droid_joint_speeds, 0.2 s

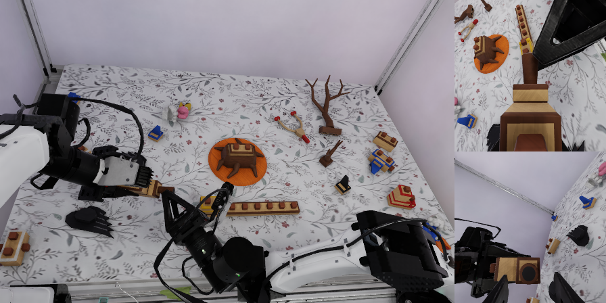R joints 86 148 95 62 50 58, 201 200 142, 84 54 10, 32 -31 -90, 49. L joints -2 75 49 -52 45 103, 231 274 142, 12 -71 -69, -91 19 -36, 31. Camera -122 206 699, 62 -18 -77, -10 -98 15

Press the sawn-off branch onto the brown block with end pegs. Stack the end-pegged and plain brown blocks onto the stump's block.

[0.04, -0.31, -0.34, -0.27, 0.17, 0.08, 0.48, 0.02, 0.01, 0.01, -0.02, 0.00, 0.03, 0.81]
